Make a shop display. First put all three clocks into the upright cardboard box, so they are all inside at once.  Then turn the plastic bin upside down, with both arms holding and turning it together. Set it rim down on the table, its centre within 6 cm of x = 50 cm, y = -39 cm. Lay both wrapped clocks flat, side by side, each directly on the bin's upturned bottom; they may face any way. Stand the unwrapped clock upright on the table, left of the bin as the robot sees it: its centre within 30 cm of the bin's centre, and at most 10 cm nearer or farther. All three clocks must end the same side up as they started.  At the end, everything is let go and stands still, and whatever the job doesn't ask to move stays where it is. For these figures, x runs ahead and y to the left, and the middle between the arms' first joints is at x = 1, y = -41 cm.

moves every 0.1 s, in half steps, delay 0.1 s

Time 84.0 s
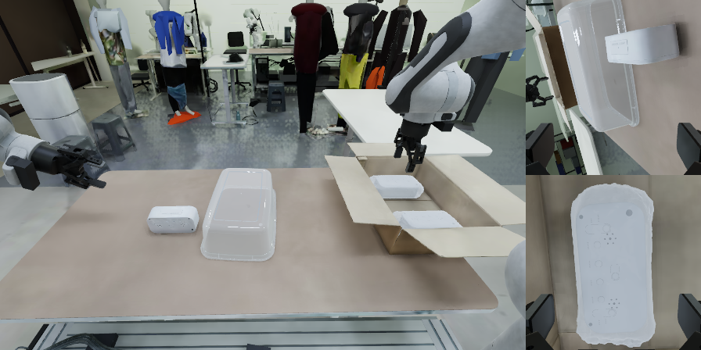C534 R617613423503600500496500400085e598485325 L390598395591540500460590520084e378489322

R486550502501496506500
R487520501501496506500
R487502499502496506500
R488494498502496506500
R488496497501496506500
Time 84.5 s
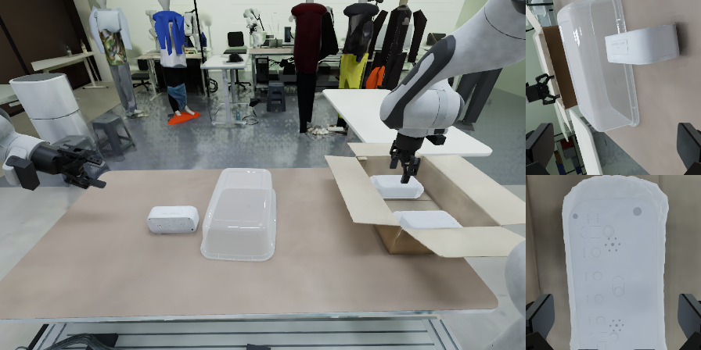C534 R617620424503600499496500400085e599489330 L390598395591540500460590520084e378489322

R487498495501496506500
R488498492501496506500
R487500490501496506500
R487500490501496506500
R487500490501496506500
R487500490501496506500
R487500490501496506500
R489500490501496506500
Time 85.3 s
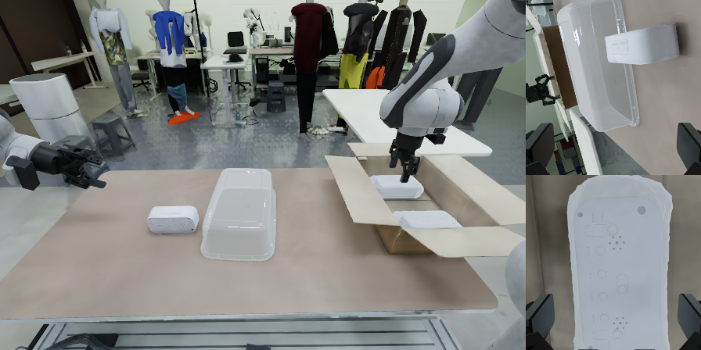C534 R616620425502600500497500400085e599489330 L390598395591540500460590520084e378489322

R493500490
R496498491
R499498492
R499498492
R500498491
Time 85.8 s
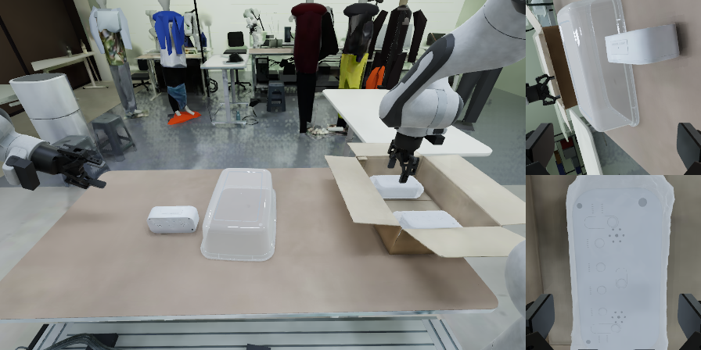C534 R615620424500600500498500400085e599489330 L390598395591540500460590520084e378489322

R500498491
R500496491
R500496491
R500496491
R500496491
R500496491
R501496493
R499496494
R500494496
R498494496
R499494498
R499494498
R499496498
R499496498
R499496498
R499496498
R499496498
R499496498
R499496498
hold
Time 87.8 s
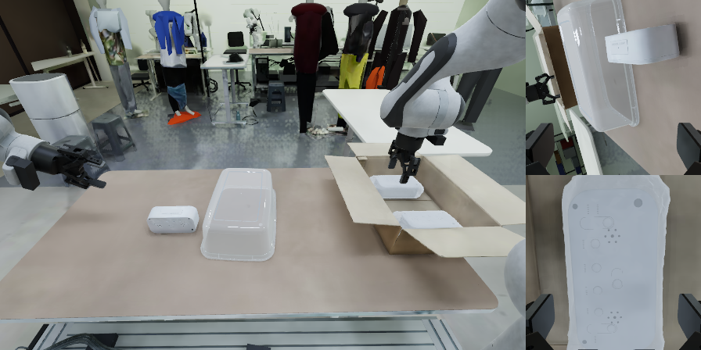C534 R616620423500600500498500400085e599489329 L390598395591540500460590520084e378489322

hold
hold
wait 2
R512520502500498500500
R522538501500496500500
R522550501
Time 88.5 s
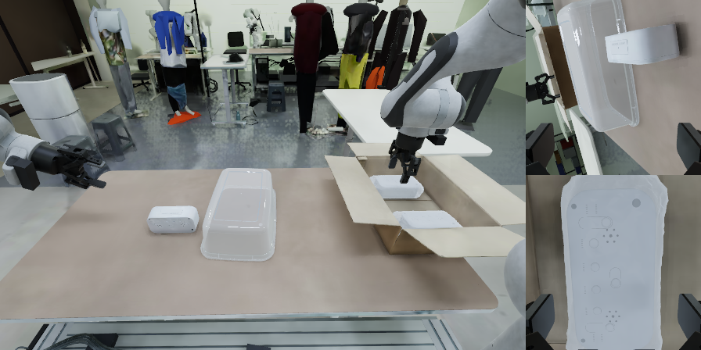C534 R616620423500600500499500400085e599489329 L390598395591540500460590520084e378489322

R517560504
R508560508
R502556510
R498544512
R500536511
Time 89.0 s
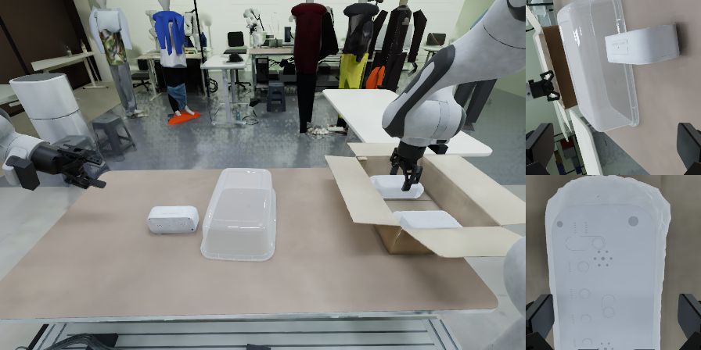C534 R618627422500600501500501400085e600491332 L390598395591540500460590520084e378489322

R500532509
R501528508
R501526508
R501526508
R501526508
R501526508
R501526508
R501524508
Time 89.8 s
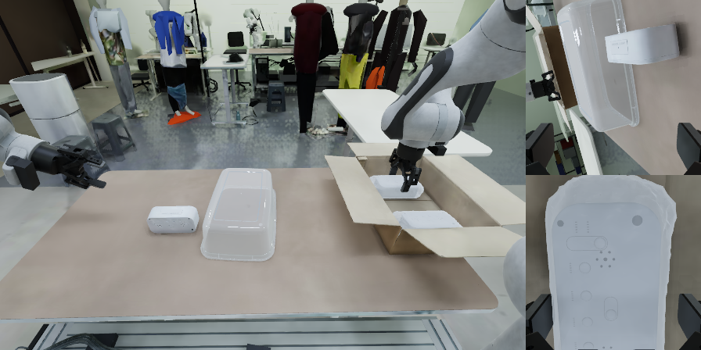C534 R618628422500600501500501400085e600492333 L390598395591540500460590520084e378489322

R501524506
R501518506
R501508508
R502500510
R502498510
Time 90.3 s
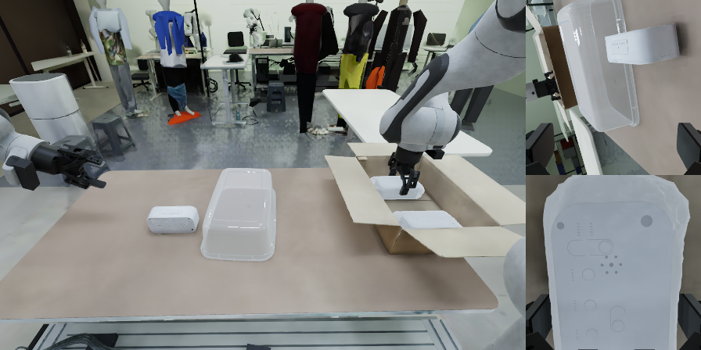C534 R618631422500600500500500400085e601493335 L390598395591540500460590520084e378489322

R502496510
R502496510
R502496510
R502496510
R502496510
R501496508
R501496506
R502498504
hold
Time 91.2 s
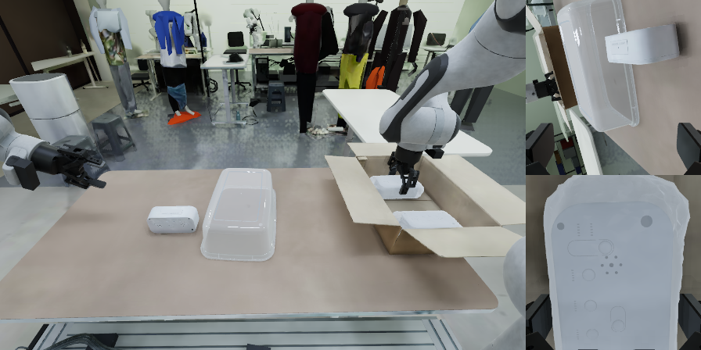C534 R618631423500600500500500400085e601494335 L390598395591540500460590520084e378489322

hold
hold
R500498500500500500460
R500498500500500500460
R499500498498500501460
R500504496497500499460
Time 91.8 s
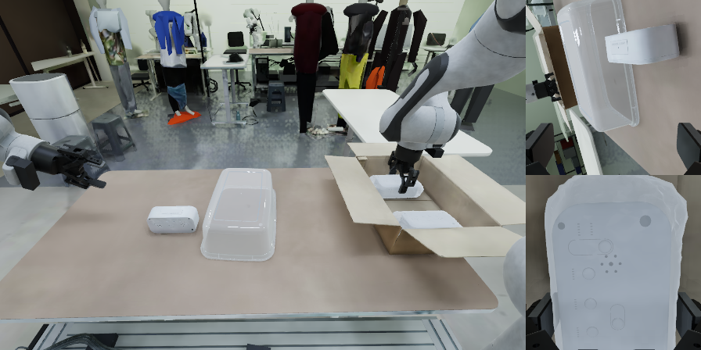C534 R618630424500600501500501400077e601494335 L390598395591540500460590520084e378489322

R500504496497500499460
R500504496497500499460
R500504496
R500504496
R500504496
R500504496
R500478496
R500452496
R498408494
